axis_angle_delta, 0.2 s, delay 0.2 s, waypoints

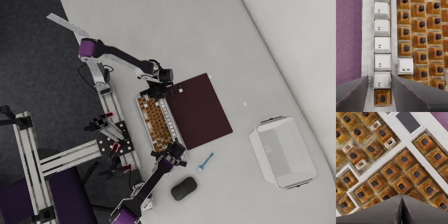R 189 -162 34, 17 20 -96, 77 -64 0, 0. L 248 121 47, 9 -34 -93, -99 1 -10, 23. Camera 149 -227 1201, 9 22 -97, 93 -36 0

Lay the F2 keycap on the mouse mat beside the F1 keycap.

right position: 0.0 0.0 -0.2; rotation: -0.53 0.70 0.48 0.8
left position: 0.0 -0.1 0.1; rotation: 0.28 0.96 -0.08 0.6; gripper: 0.0
